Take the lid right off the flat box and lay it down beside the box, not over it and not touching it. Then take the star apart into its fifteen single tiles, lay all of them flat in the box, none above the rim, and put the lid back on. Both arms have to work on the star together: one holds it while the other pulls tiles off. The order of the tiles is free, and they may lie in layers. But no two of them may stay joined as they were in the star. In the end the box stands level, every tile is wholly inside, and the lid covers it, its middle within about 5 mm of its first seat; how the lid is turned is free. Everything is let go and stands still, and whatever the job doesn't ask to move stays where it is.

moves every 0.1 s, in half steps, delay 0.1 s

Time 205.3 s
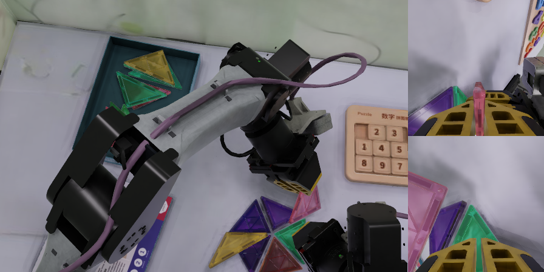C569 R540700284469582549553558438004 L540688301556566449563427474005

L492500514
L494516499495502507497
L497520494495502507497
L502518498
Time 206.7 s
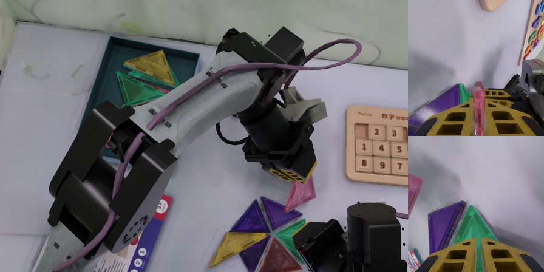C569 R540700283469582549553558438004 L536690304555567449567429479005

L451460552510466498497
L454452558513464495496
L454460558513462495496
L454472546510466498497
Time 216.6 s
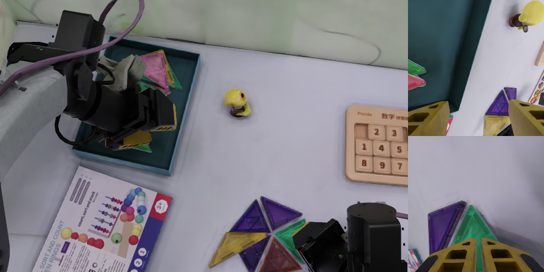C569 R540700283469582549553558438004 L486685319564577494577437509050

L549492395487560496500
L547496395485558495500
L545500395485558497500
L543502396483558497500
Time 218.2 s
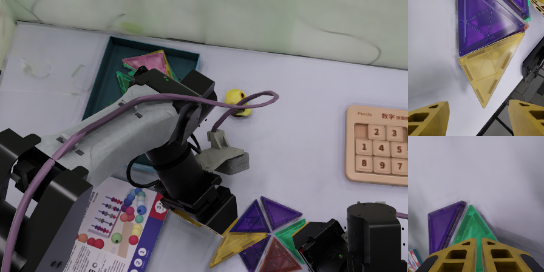C569 R540700283469582549553557438004 L504689285540573445563434459050

L504504467489514504500
L501502471489512504500
L497498476489508504500
L496496480491506506500
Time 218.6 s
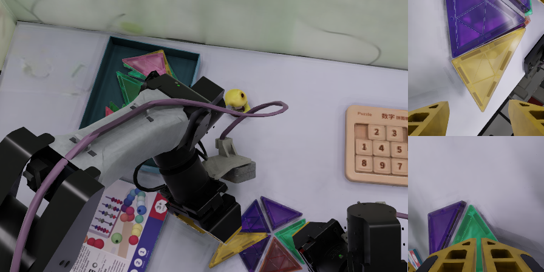C569 R540700283469582549553557438004 L505691283538573443561434457050

L496494480491504506500
L497494482491504506500
L496496480489504506500
L497496482491502506500
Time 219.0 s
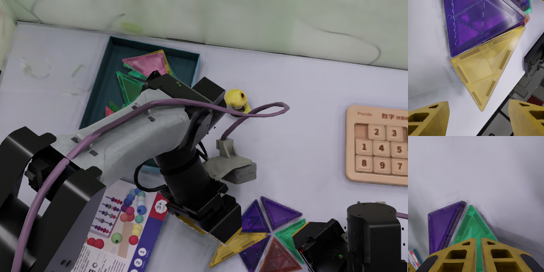C569 R540700283469582549553557438004 L505690283537572442561434457050

L495498487493502503500
L497498493
hold
hold
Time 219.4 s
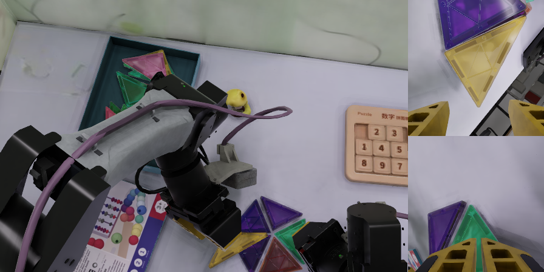C569 R540700283469582549553557438004 L504690281535571439562434458050

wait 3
L504506491502498500500
L505510483502496500500
L506514476
L505508483504494497500
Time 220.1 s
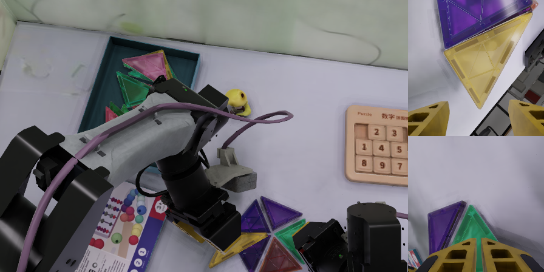C569 R540700283469582549553557438004 L504692278533571438563434459050

L511502494505494495500
L514500497507494495500
L515500495505496495500
L513502491505496495500
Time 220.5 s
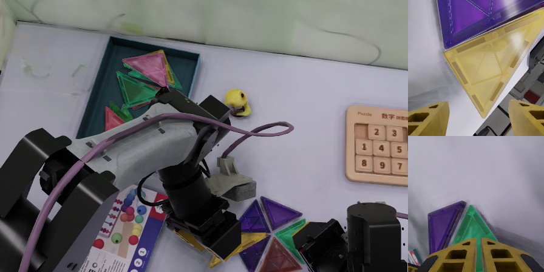C569 R540700283469582549553557438004 L505695277533571438563434459050

L513500493503496495500
L511502496503494495500
L510498500503496495500
L508496498503496495500
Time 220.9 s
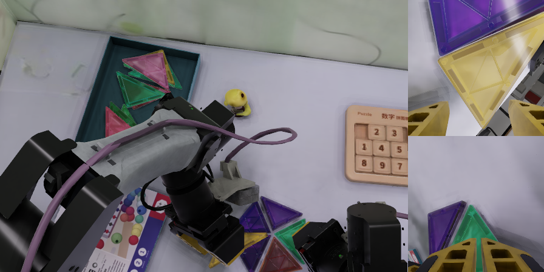C569 R540700283469582549553557438004 L506696276534571439563434459050

L506494499504496497500
L506494499
L504494497
L504494497
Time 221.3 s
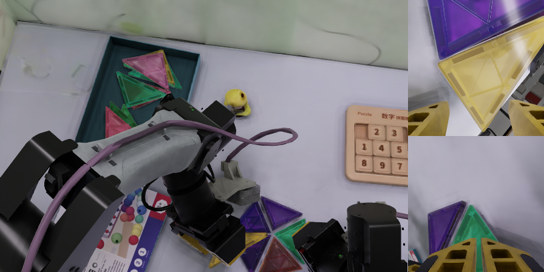C569 R540700283469582549553557438004 L506696276534572439563434459050

L504492499
L504490501
L504494501
hold
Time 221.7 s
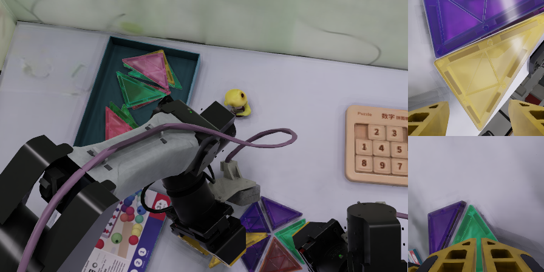C569 R540700283469582549553557438004 L506695276536572440563434459050

hold
hold
hold
L498500500500500500463
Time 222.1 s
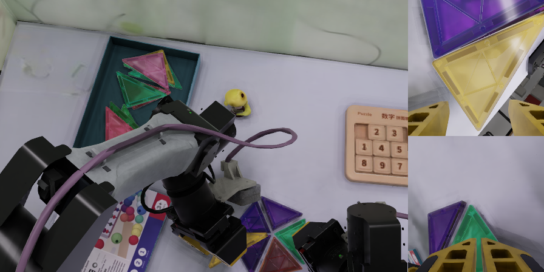C569 R540700283469582549553557438004 L507695276536572441563434459050

L498500500500500500463
L500500500500500500481
L500500500500500500486
L500500500500500500486
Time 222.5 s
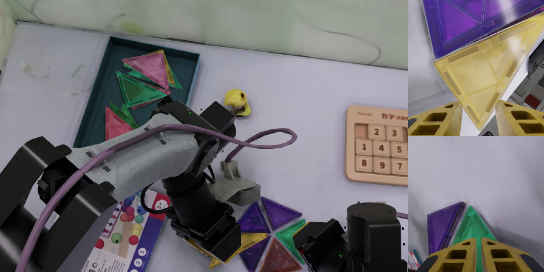C569 R540700283469582548553557438004 L507695276536572441563434459028

L500500500500500500486
R505484503 L500498500
R509468506 L500496500
R509454502 L500488500
R502446498 L500480500
R500438480 L500466500
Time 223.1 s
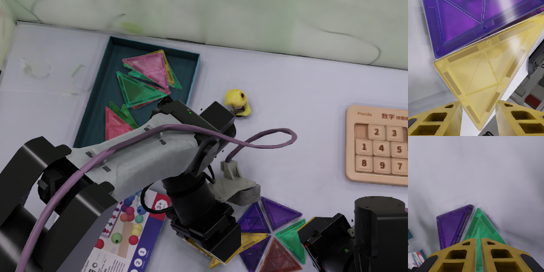C569 R541695285470582549552557437004 L506695276536572441563434459028

R502430467 L500452502
R505438475505482495528 L500442508492486502490
R508452486512468489528 L501438514485474505490
R511468514525446481515 L494428524469450510490
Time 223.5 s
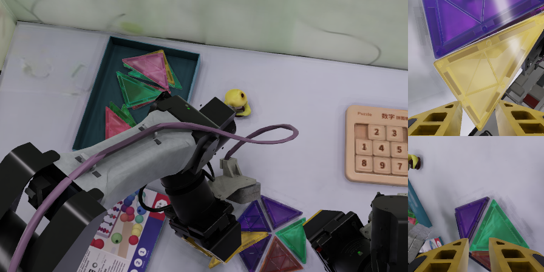C569 R542683284469579553554560441024 L506690275536571440565434461028

R510470541538428474500 L489418537460432514490
R505466568553414469500 L485410550452420517490
R500460586567406467500 L484406554449416518490
R492452597579402464500 L484410556446414517490
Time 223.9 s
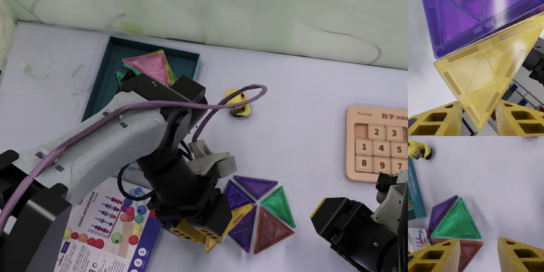C569 R546681291461577551576558471032 L503679283553564444578437501028

R491450602586404461500 L481414557444412517490
R481444603592406460500 L477418561442412517490
R475444603594410459500 L477420568442412517490
R460444596596414461500 L475426572442412517490
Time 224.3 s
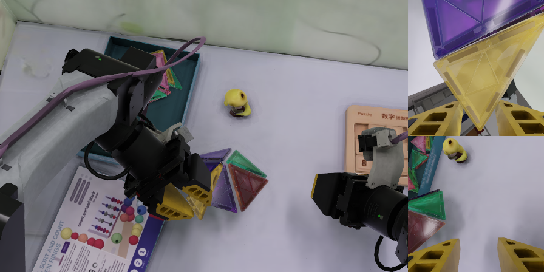C569 R545678303451568555586548518032 L499670291568558455574449544028

R448444588598416460500 L474432574442412517490
R427444565598418460500 L473438579442412517490
R414442551600422460500 L472444585444410517490
R406444531602426460500 L473452591448412516490
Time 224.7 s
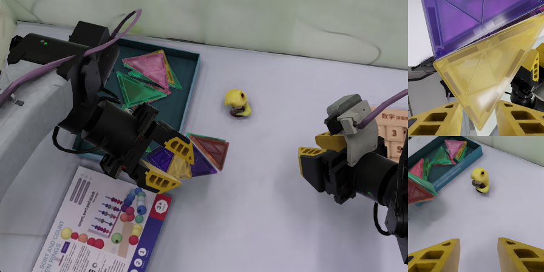C569 R538674315440555558576515564032 L493662301578556472549473583028

R405452514603430462500 L473458593450414516490
R408466498601436462500 L489466578463436511490
R408476487601438462500 L502474561477458509490
R408476485603442464500 L504484540489476506490
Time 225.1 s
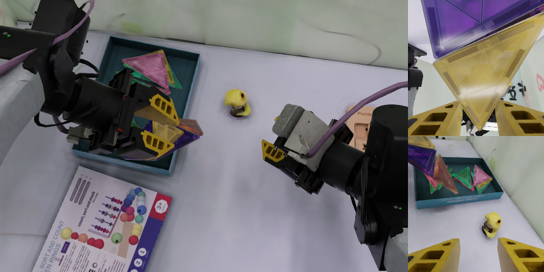C569 R523668316429541557548468582032 L490657311581557488516497599028

R409474483607444465500 L501490528497486505490
R412476487608448467500 L498494521501492504490
R414476488608452469500 L498494519503494504490
R428478496597462473500 L497494517505496503490
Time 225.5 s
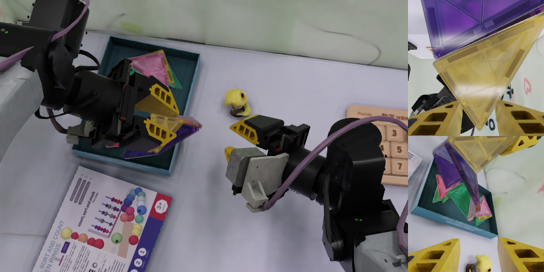C569 R508667313419529551516427567032 L490656313581557491509503600028

R443480501584470480500 L497494517505496503490
R468482504559482489500 L499496515505498503490
R486484503538490495500 L498498511
R494482499524496497500 L499500506
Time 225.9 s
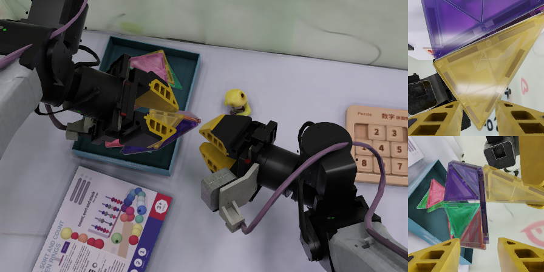C569 R500667313414521547499408540032 L490656315581558493508501600027

R495484497516496499500
R495490495510498500500 L500504500
R495490495508498500500 L500504500
R497492494506498501500
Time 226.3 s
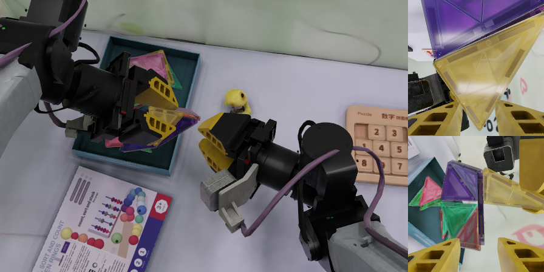C569 R499665314414519547498406534032 L490655315581559494508501600027

R499498496
R499500496
R501502496
R499502496
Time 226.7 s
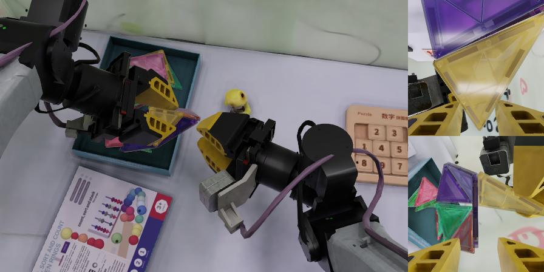C569 R499664313414517547498405531032 L490656315580559493508501600027

hold
hold
hold
R487502507
R476504513498498500500
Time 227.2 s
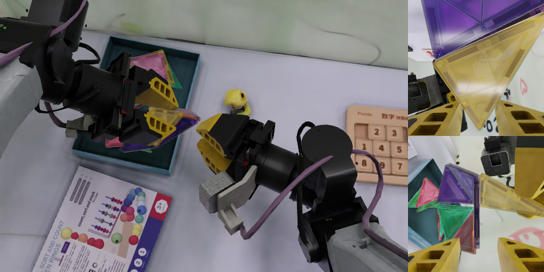C569 R499665313413518547498405531032 L490656315580559493508501600027

R471506518
R478506525
R483502526
R485500525
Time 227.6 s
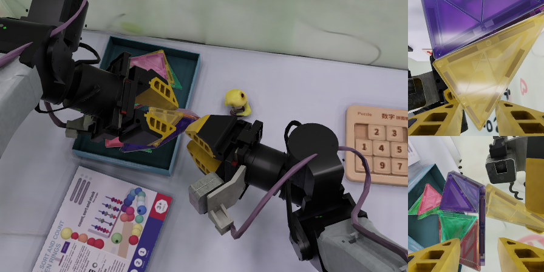C569 R495666313413518545496405532032 L490656315580559493508501600027

R483500526
R483502526
R482500524
R486502523496504503495
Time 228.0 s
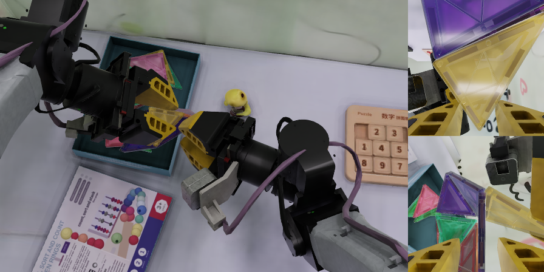C569 R492667315413518545496405531032 L490656315580559493508501600027

R488502521496504503495
R492502520
R495500517
R497498517
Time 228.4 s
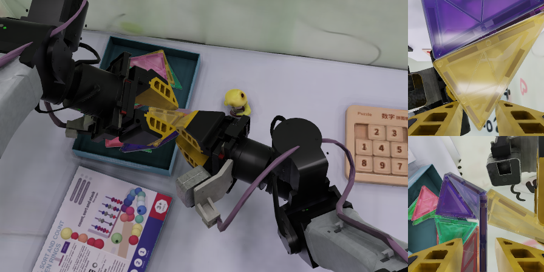C569 R491667315413519545497405532027 L490656315580559493508501600027

R497498517
R497498517
R498498513
R499500506
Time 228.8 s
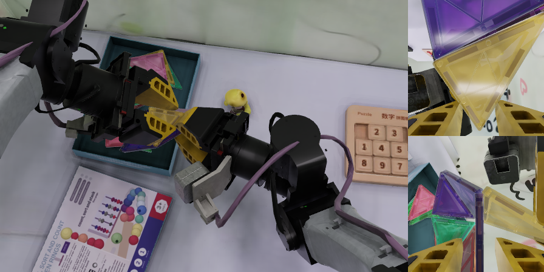C569 R491667317413518546497405533027 L490656315580559493508501600027

hold
hold
hold
hold
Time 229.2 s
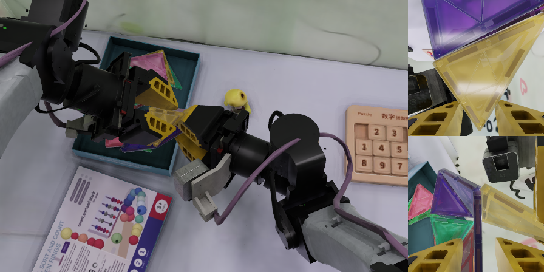C569 R491667317413518546498406533027 L490656315580559493508501600027

hold
R500500500502500500473
R500500500502500500473
R500502500500500500490
R500500500502500500495
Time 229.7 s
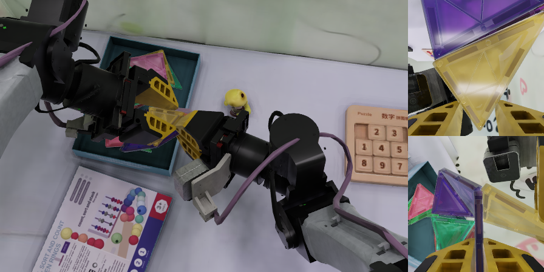C569 R491667317413518546498406533005 L490656315581559493508501600027

R500500500502500500495
R500500500502500500495
L496494503
L491488506
L487482509
L485478509
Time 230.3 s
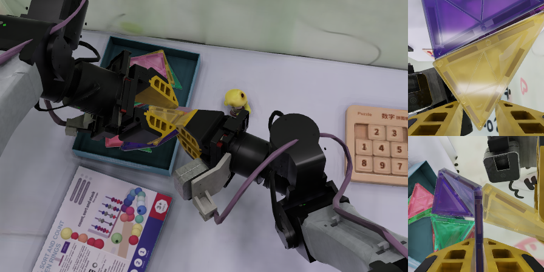C569 R491666318413517547498405532005 L490655316580559493509501600027

R500506498 L477472509
R502508498 L469466510
R509504492487516509496 L461460510
R516492487481532520496 L459464500
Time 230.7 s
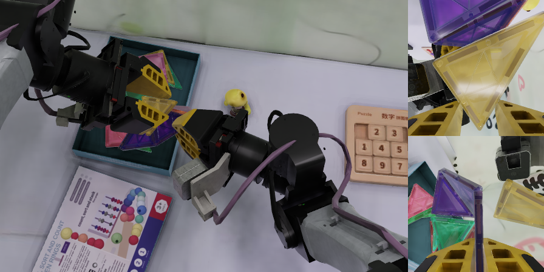C569 R490667318413517547498405532005 L487650318580559494508499600027

R524482475474550536496 L458484492497504507490
R532460475475566548496 L454498493497506515490
R539444482478578555496 L444526503499510529490
R547440489479584561496 L429552512502510542490
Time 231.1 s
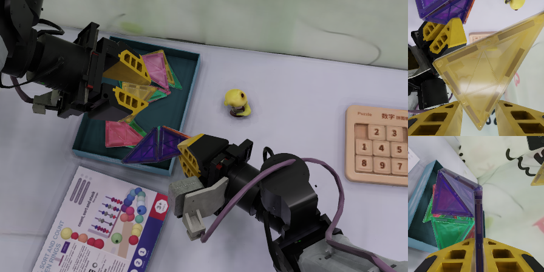C569 R492672310425521563518414549005 L480646320578562495509497600027

R556448493478590563496 L423578515504512552490
R564458494476594564495 L423592515505514558490
R568464491476596566495 L432600517506514562490
R573474488474598566495 L437604522508514562490
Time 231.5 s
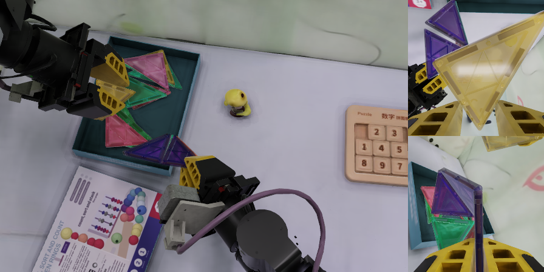C569 R495670305450517585554429546005 L471657324562579493514497599027

R577490485469598563495 L451612522510514563490
R580502482467598561495 L465622517510516563490
R573498486472592556495 L484624513510516563490
R564498485477584551495 L493620516513512565490
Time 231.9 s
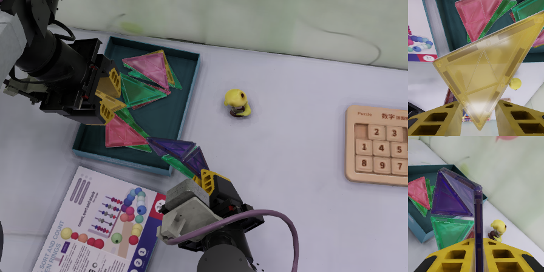C569 R502671301482525595584453529005 L468672325538592493524498597027

R555498491487560537495 L501612514514508562490
R546496493494540524495 L505604513516506560490
R534492497501524514495 L499584515514502552490
R520480500504516511495 L492570514513498544490
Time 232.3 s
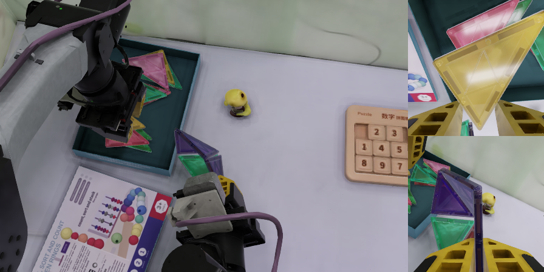C569 R507674300500533594592464513005 L473687325514599495533501594027

R511474502507512513495 L480552512510496533490
R507470505509510513495 L475544507509494523490
R503472506508508511495 L472536501505496517490
R501480504505504507495 L473534497503496514490
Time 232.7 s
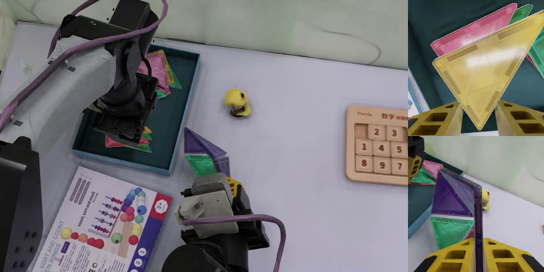C569 R509673300502532595594467509005 L473692326505600499532500595027

R498490502 L475526495502496512490
R498496500 L476522494500498512490
L480516494500498512490
L481512496500498510490
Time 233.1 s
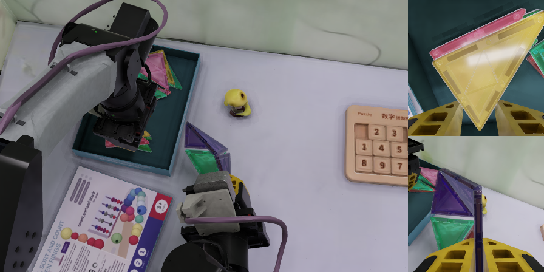C569 R509671300503530595595469507005 L473695326504600499532499595027

L480512494500498510490
L480512494500498510490
L482512493500498510490
L485510495500498510490
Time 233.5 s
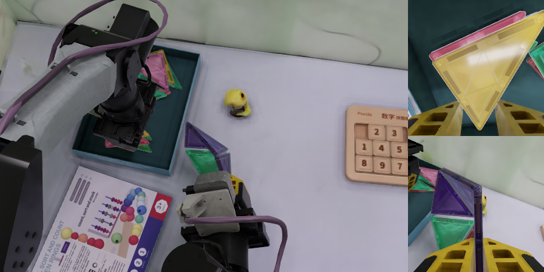C569 R509671300503530595595469507005 L472696326503600500532499595027

L489504498499498506490
L494502499
L496502499
hold
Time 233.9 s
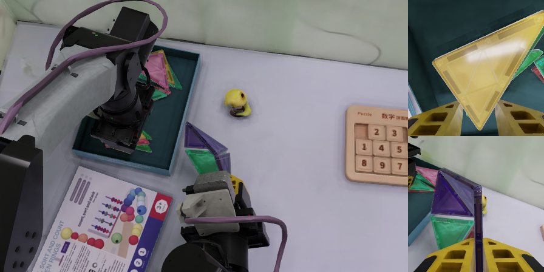C569 R509671300503530595595469507005 L471696326500600500531500595027

hold
hold
L500502498500500500514
L500502498500500500513
